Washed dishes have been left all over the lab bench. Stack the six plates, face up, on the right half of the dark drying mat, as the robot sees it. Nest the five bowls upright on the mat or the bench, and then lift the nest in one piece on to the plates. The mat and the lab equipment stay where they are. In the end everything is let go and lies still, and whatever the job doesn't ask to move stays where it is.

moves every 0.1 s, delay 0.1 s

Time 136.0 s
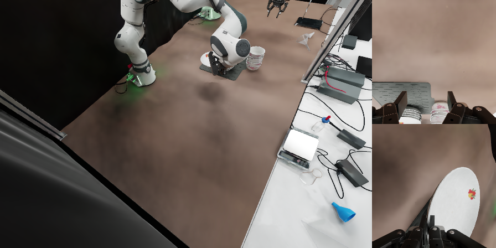C556 R537675470485575564482434573007e457566478 L657674605467580450584500446064e591559690

R498503499
R499502499
hold
hold
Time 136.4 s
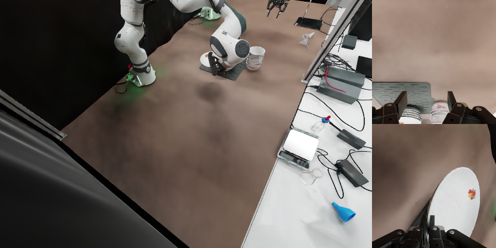C556 R537675470485575564482434573007e457566478 L657674605467580450584500446064e591559690

hold
hold
R503501505500501501493
R506501509500502501493
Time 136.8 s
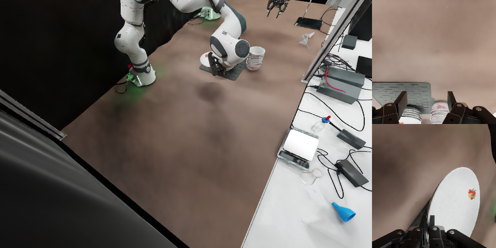C556 R537675470485575564481434573007e457566478 L657674605467580450584500446064e591559690

R511501518500505501493
R515501525500507501493
R519502533500511501493
R521502539500513501493
